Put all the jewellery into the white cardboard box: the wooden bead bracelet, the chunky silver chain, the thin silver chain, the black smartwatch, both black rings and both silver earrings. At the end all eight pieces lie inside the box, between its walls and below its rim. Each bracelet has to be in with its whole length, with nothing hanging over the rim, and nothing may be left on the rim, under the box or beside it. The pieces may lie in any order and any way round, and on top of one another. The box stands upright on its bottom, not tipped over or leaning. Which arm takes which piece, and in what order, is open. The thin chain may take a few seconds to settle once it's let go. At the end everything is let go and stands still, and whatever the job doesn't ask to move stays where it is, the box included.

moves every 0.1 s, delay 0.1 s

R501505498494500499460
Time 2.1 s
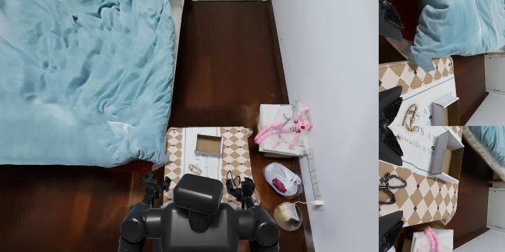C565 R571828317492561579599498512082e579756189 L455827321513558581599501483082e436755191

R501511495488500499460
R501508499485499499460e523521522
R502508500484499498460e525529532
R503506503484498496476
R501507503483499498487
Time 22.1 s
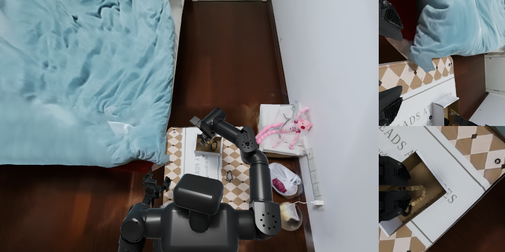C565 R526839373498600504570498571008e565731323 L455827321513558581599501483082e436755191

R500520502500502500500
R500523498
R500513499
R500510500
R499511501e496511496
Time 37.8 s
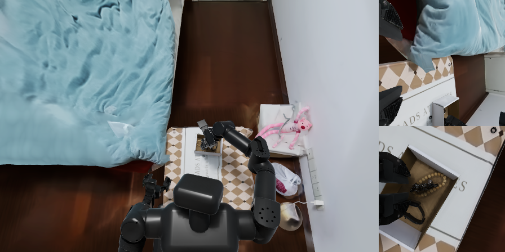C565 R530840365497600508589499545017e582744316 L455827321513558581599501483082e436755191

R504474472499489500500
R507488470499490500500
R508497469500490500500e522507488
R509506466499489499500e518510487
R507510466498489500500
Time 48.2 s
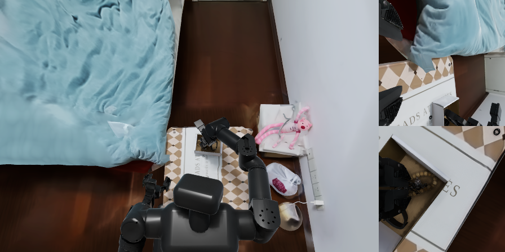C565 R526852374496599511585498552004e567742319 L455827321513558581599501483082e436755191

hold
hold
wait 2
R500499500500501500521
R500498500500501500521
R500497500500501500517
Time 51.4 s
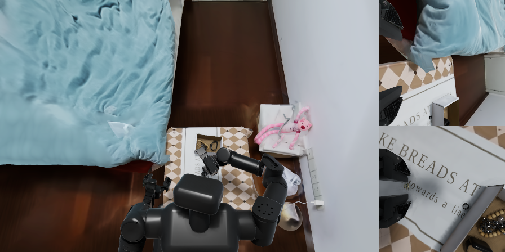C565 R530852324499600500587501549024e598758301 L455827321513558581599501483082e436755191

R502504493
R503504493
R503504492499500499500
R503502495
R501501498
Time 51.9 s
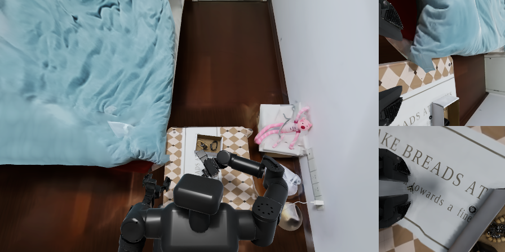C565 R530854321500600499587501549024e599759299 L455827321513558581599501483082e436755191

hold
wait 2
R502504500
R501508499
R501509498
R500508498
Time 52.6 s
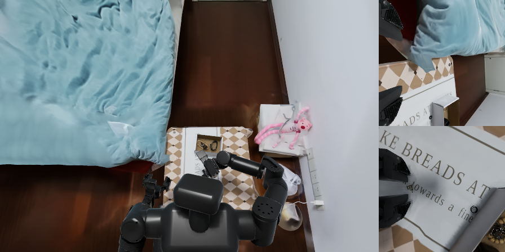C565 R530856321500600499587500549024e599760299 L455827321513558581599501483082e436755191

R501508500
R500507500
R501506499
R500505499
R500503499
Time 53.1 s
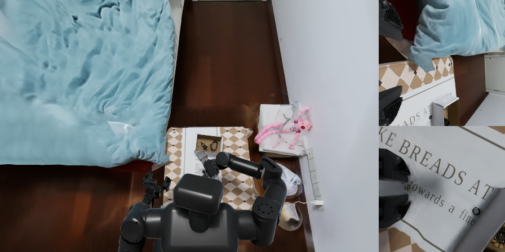C565 R531859321500600499587500549024e598760299 L455827321513558581599501483082e436755191

hold
hold
hold
R500500500500500501484
R500500500500500501484
R501500500500500500488
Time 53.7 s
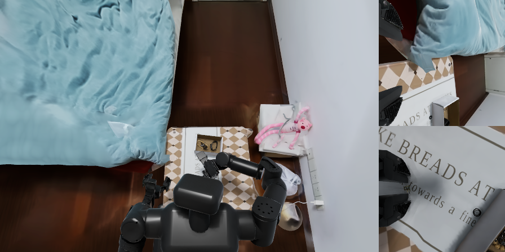C565 R530859320499600499587501549013e598761299 L455827321513558581599501483082e436755191

hold
hold
hold
R500500500500500500505
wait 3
R500490505500501500507
R499481510500502500500
R498471527502506501500
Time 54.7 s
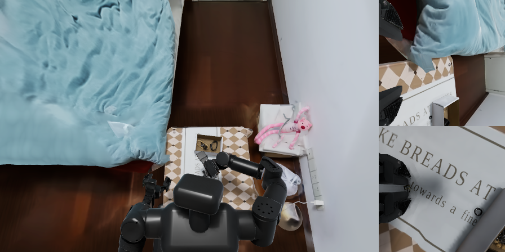C565 R531856321500600498588501548013e598759300 L455827321513558581599501483082e436755191

R497467537503510502500
R497468545504512502500
R497471546504513502500
R497476542504513502500
R496480538504512502500
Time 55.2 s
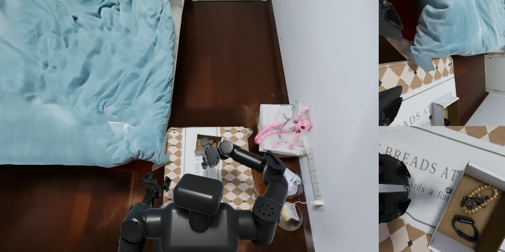C565 R529842340497600503596502529013e598754304 L455827321513558581599501483082e436755191

R497484535503511502500
R496485536503511502500
R497489539503511501500
R496493539503510502500
R497502534503509502500
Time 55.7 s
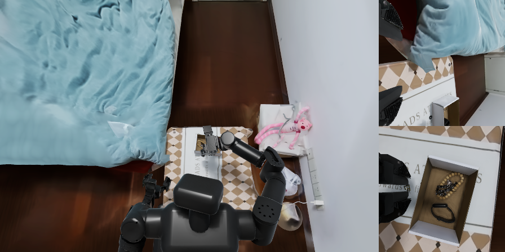C565 R528837357495600509599504511013e594752307 L455827321513558581599501483082e436755191

R498510529503508501500
R498519520501507501500
R499522513501506501500
R501521508501505500500
R500513502
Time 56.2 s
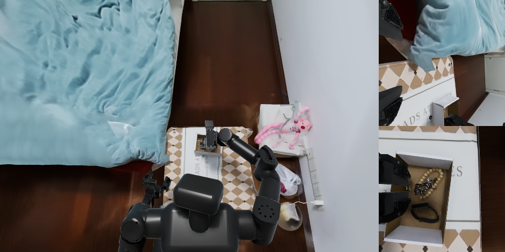C565 R527845367495599513600505499013e588753309 L455827321513558581599501483082e436755191

R499510501
R499511502
R498512500
R499510500
R499508500
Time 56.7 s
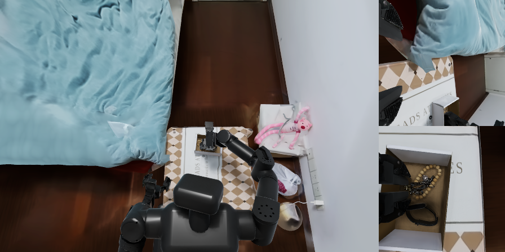C565 R527850368495599513600505499013e585755309 L455827321513558581599501483082e436755191

R499507500
R499508500
R499508500
R499505500
R499502499
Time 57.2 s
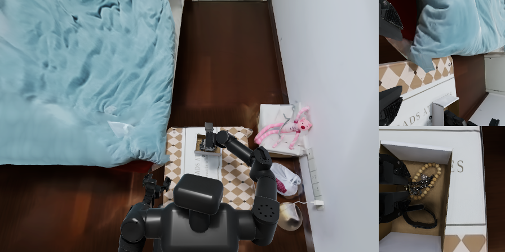C565 R527854368495599513600505499013e584755309 L455827321513558581599501483082e436755191

hold
hold
hold
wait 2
R500499500500500500514
R500499500500500500512
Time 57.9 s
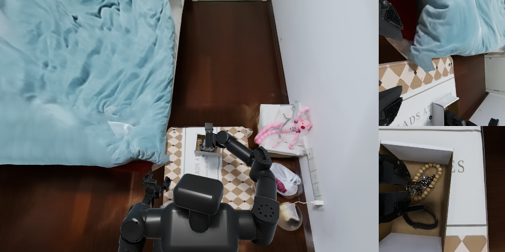C565 R527854368495599513600505499014e584755309 L455827321513558581599501483082e436755191

R500497501500500500510
R500495501
R500483501
R500471501
R498465498503502500500
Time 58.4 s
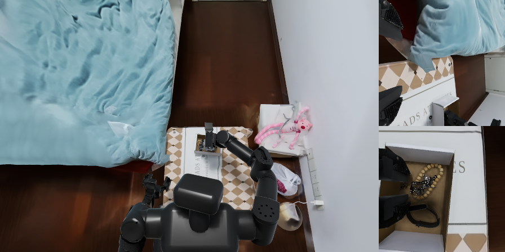C565 R527848367496599512600505499024e587756308 L455827321513558581599501483082e436755191

R496466493506503499500
R492476480507503499500
R490483472507503499500
R490496467506503499500
R490503468506503499500
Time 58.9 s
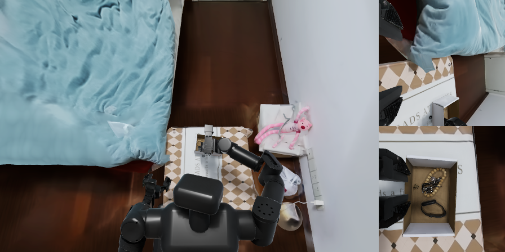C565 R525838359501597524600501492024e595758302 L455827321513558581599501483082e436755191

R493514475505503499500
R495521483504502499500
R498514492
R497513498
R499513505
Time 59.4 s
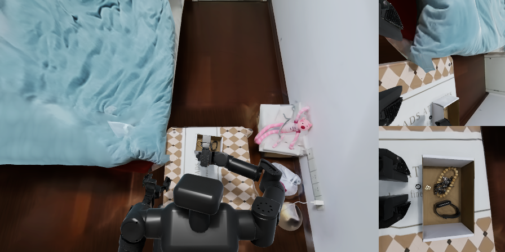C565 R524844352503595530599501489024e596764297 L455827321513558581599501483082e436755191

R501515504e496498505
R501513502e497497505
R500509504
R500507503
R500506503
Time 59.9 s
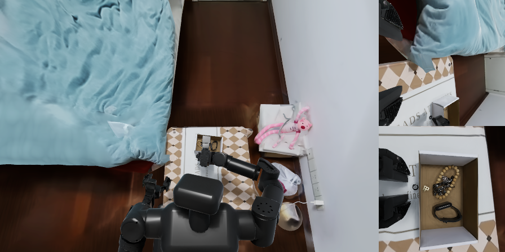C565 R524850353503595530599500488024e594764298 L455827321513558581599501483082e436755191

R500507503
R499507503
R500506502
R500503501
hold
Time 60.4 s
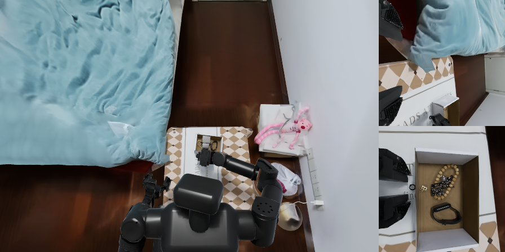C565 R524853354503595530599500488024e593764298 L455827321513558581599501483082e436755191

hold
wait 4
R499505502
R499510503
R500511503
R501509502
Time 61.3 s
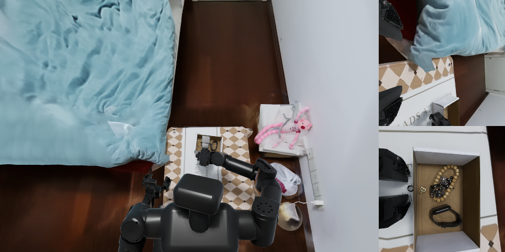C565 R523856355503595530599501489024e592765298 L455827321513558581599501483082e436755191

R501508502
R501507502
R501506502
R500505501
R500505501
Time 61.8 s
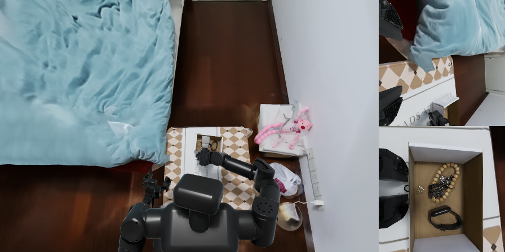C565 R524859356503595530599500489024e590765299 L455827321513558581599501483082e436755191

R500504500
R501503500
R502503499
R502503499
R502503498
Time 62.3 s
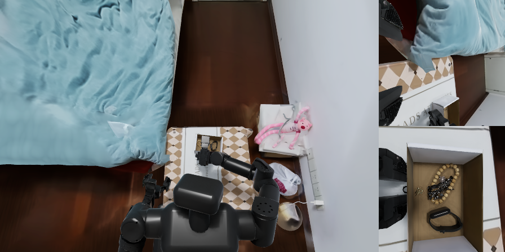C565 R523859357503595530599501489025e589765299 L455827321513558581599501483082e436755191

R502503498
R502503498
R502503498
R502503498
R502503498
R502503498
R502503498
R503503498
R503503498
R502501498500501500485
R502499498500501500485
R502500498499500500488
R502500499499500500495
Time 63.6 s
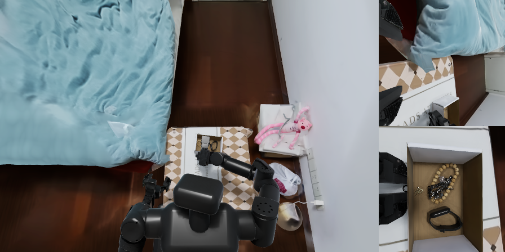C565 R523859357503595531599501488014e590765298 L455827321513558581599501483082e436755191

R502501499
R502501499
R502501499
R502501499
R502501500
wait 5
R501490494500500500495
R500479489500500500507
R495466494
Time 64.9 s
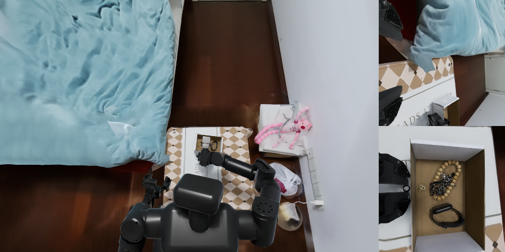C565 R525857354504596529599499488014e592764298 L455827321513558581599501483082e436755191

R492459500500499502500
R496457507498500503500
R496457511496500504500
R499466518497499503500
R501474523498499503500
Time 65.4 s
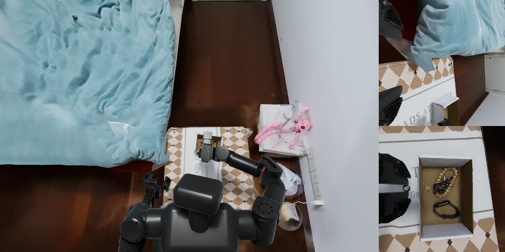C565 R524839355500597522599502488014e596759301 L455827321513558581599501483082e436755191

R504489526497500503500
R504497530497500503500
R503511526496500502500
R502519521496500502500
R501515511
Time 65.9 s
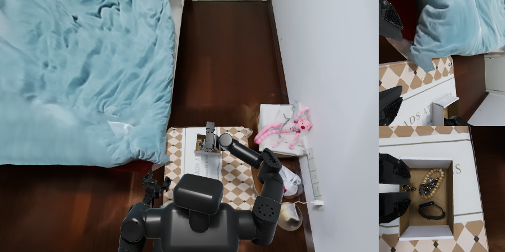C565 R526842365495599515599506489014e592755306 L455827321513558581599501483082e436755191

R501513506
R497513504
R497514502499499500500
R497512501
R497509503
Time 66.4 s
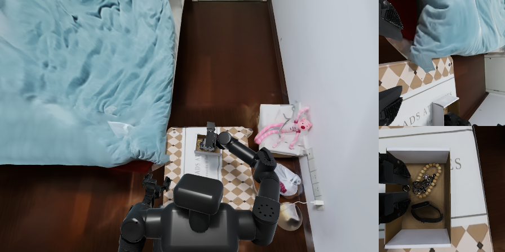C565 R527849366496599513599506488014e588756308 L455827321513558581599501483082e436755191

R497506503
R496505502
R496506502
R496506501500500501500
R496505501
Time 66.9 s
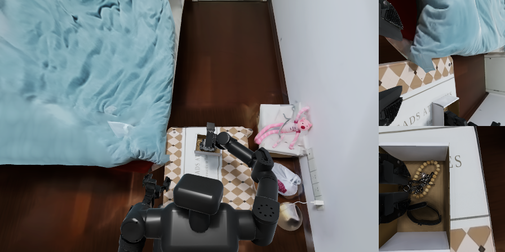C565 R527853367495599513599506488014e586756308 L455827321513558581599501483082e436755191

R496502501
R497501501
R498500500
R498500500
R498500500
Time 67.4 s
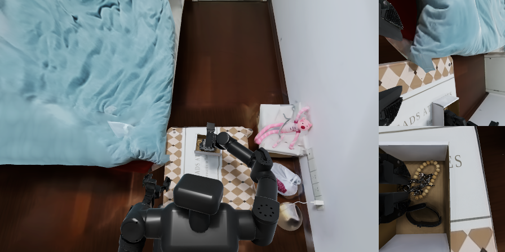C565 R527854368495599513599507488014e585756308 L455827321513558581599501483082e436755191

R498500500
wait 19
R499499500500500500514
R499498500500500500511
R499496500500500500509
R499494501
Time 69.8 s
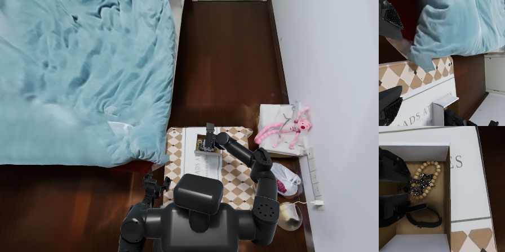C565 R526854367495599513599506488024e586756308 L455827321513558581599501483082e436755191

R504483503
R509472506
R517466511502499501500
R521467511503497501500
R533468514504496499500
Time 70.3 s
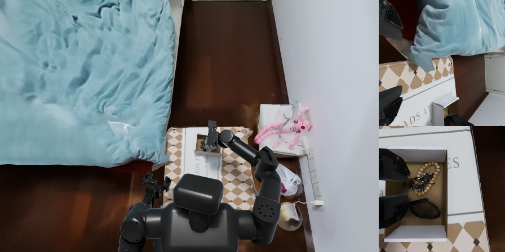C565 R532843369495599513599506490024e592752308 L455827321513558581599501483082e436755191

R538468516505495499500
R539478517505495500500
R536488516505496500500
R535498513504496499500e514496493
R535504513504495499500e511498493
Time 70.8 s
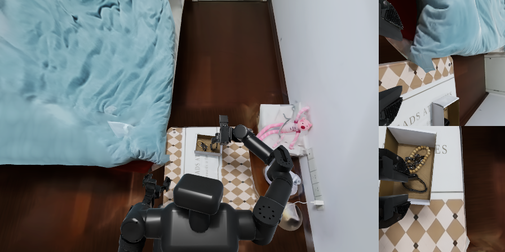C565 R550835375495598521600505501024e603746306 L455827321513558581599501483082e436755191

R534508512503496500500
R536509512504497500500
R536509513504496499500
R536510511504496499500
R535510511504496499500
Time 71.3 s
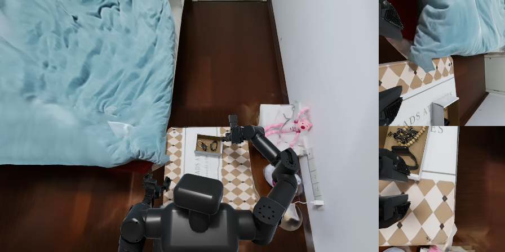C565 R566841381493596527599505510024e608745304 L455827321513558581599501483082e436755191

R537511511503496499500
R536511512503496499500
R537510512504497499500
R536511511504498499500
R534510510503498499500
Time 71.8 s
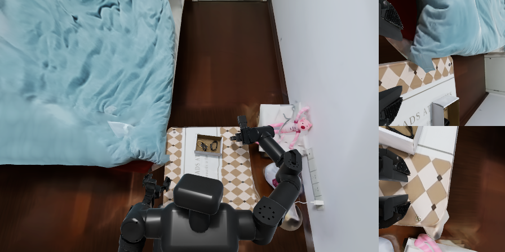C565 R582848386492594532598503518024e610743303 L455827321513558581599501483082e436755191

R529508509502498499500
R525506509e498504499
R514502506501500499500e498504499
R507502504501500501500
R509502505
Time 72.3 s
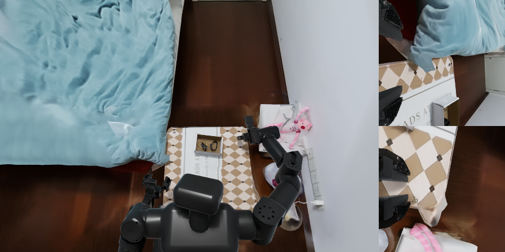C565 R592851389491593534598501522024e610744302 L455827321513558581599501483082e436755191

R513503504
R510501504501500500500
R508500505
R508500504
R508501504501499500500
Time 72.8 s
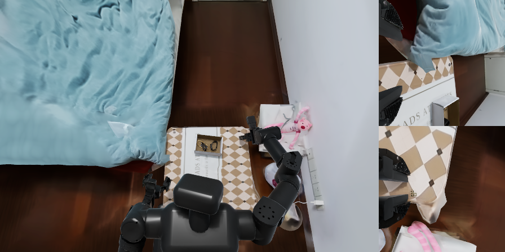C565 R596853390491593535598501522024e609745303 L455827321513558581599501483082e436755191

R507500505
R505499504
R502498503
R500498503
R500498502
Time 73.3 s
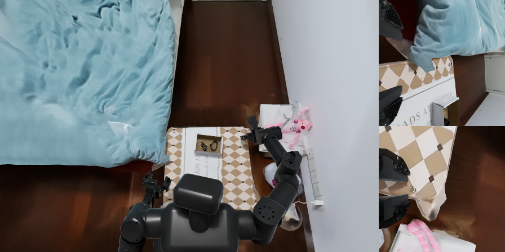C565 R598853391491593535597501523024e608745303 L455827321513558581599501483082e436755191

R501498502
R501498502
R501498502
R501498501
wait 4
R500505503
R500509505
R499511505
R501510503
R501509503
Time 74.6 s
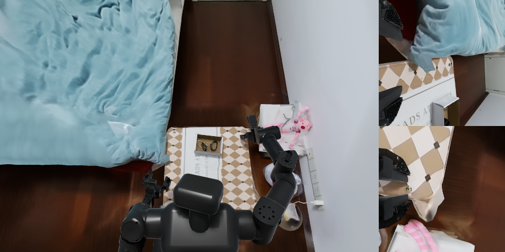C565 R598856394490593536597501523024e605746305 L455827321513558581599501483082e436755191

R501507502
R500506501
R500506501
R499506500
R499506499
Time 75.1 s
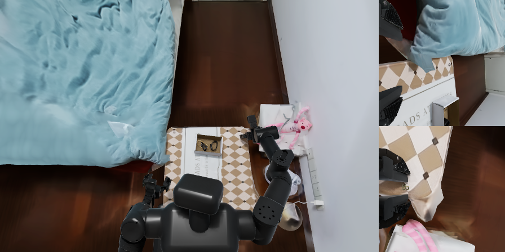C565 R598858395490593536597501523024e601748307 L455827321513558581599501483082e436755191

R500505498
R499503498
R499502498
R499502498
R499502498
R500502498
R500502498
R500502498
R500502498
R500502498
R500502498
R500502498
R500502498
R500499498500500499484
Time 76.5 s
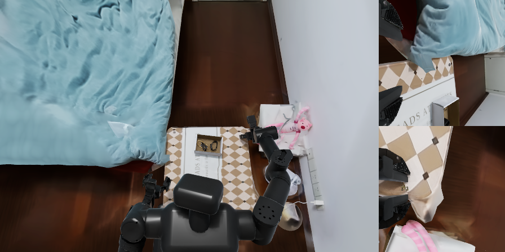C565 R598859395491593536597501523025e600748307 L455827321513558581599501483082e436755191

R500497498500500499484
R500498499500500500487
R501499500500501500495
hold
hold
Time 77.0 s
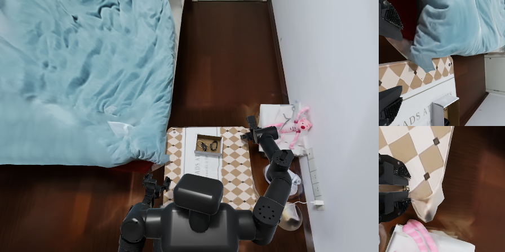C565 R598859395492593536597500523011e602747306 L455827321513558581599501483082e436755191

hold
hold
R496489499500500501495
R492480498499500500495
R480471496499501500495
R466466494498501501507
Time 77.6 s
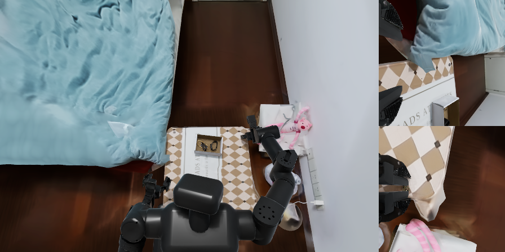C565 R595853392493594534598500521011e605745305 L455827321513558581599501483082e436755191

R461468491497501501500
R460469492497501501500
R462476491497501501500
R466480492498502501500
R466485491497502500500
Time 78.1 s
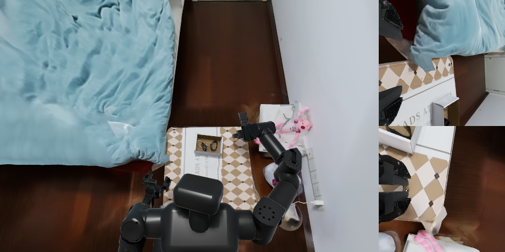C565 R578840387493596529599502516011e608743305 L455827321513558581599501483082e436755191

R464489489496501500500
R462491490497501501500e487513502
R464493490497502501500e486515501
R461496488496502502500
R463497489496502501500
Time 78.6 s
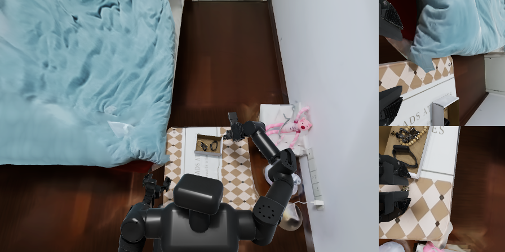C565 R560836381494597522599503513011e603747306 L455827321513558581599501483082e436755191

R464500489497502500500
R464502489497502500500
R464505488497502501500
R465507489497502501500
R467513488497502500500
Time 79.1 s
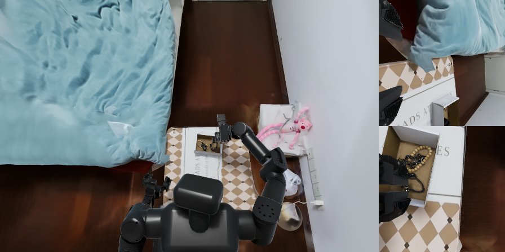C565 R543837375494598517600504508011e595752307 L455827321513558581599501483082e436755191

R468517489497502500500
R482513492
R487514494498501500500
R487516496
R483517493498500500500
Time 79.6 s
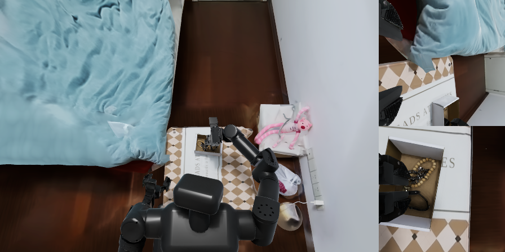C565 R532844371494599514600505506011e587755308 L455827321513558581599501483082e436755191

R491511495
R495509498
R495510498
R493511497
R495509497
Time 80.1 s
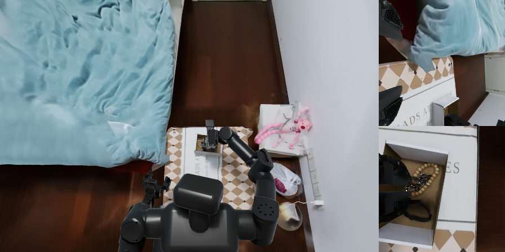C565 R529849370495599513600505506011e583757308 L455827321513558581599501483082e436755191

R496508498
R496508498
R495508498
R496507498
R497504499
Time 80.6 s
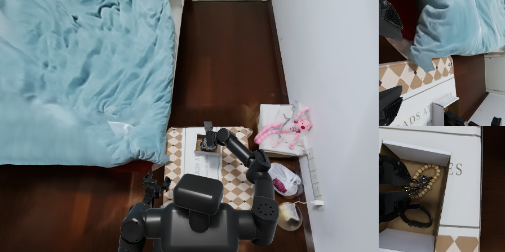C565 R527852369495599513600505506011e581758308 L455827321513558581599501483082e436755191

R499502499
hold
hold
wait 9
R499500500500500500514 L510498508499498500460
R499499500500500500513 L520496516497497499460
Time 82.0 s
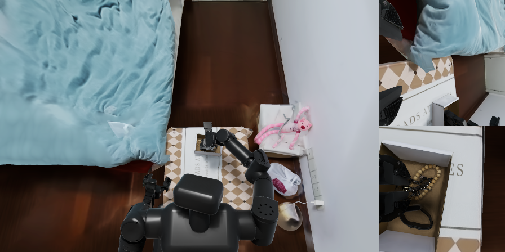C565 R527853369495599513600505506013e580758308 L455828321512559580599501484079e436758193

R500497500500500500510 L529492524497496498460e499530525
R501495500 L529491527497495499460e499534532
R502484501 L531492529496495498475
R502473501 L530492531496494498485
R502469502 L526493534496493498494e524538547
